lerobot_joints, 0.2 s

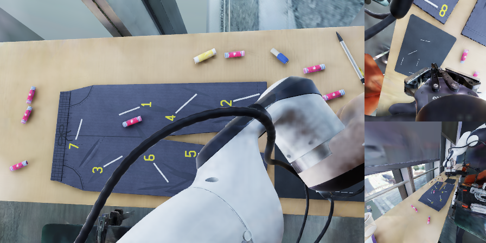R joints -7 50 -32 -95 35 135 10, 553 -378 42, 0 1 -100, 91 42 0, 1. Camera 454 -191 850, 17 18 -97, 5 -98 -17
{"j1.pos": -6.5, "j2.pos": 49.5, "j3.pos": -31.9, "j4.pos": -95.5, "j5.pos": 34.9, "j6.pos": 134.7, "j7.pos": 10.5, "grip.pos": 1}

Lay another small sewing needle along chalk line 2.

{"j1.pos": -6.4, "j2.pos": 49.6, "j3.pos": -31.9, "j4.pos": -95.4, "j5.pos": 34.9, "j6.pos": 135.0, "j7.pos": 10.8, "grip.pos": 0}
